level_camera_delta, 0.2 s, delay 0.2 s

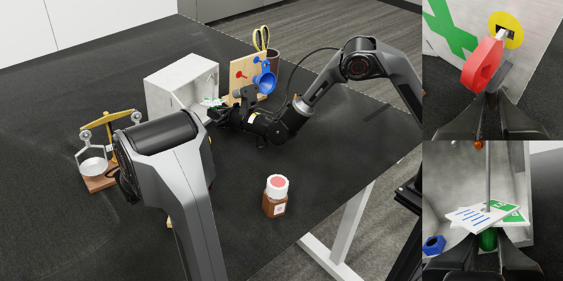R 5 619 878, -75 17 64, 66 23 72, 20. L -51 608 630, 38 57 73, 89 0 -46, 11. Camera 685, 0 64 77, 100 1 0

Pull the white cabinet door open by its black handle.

R476502523501500498487 L499501502500500501494
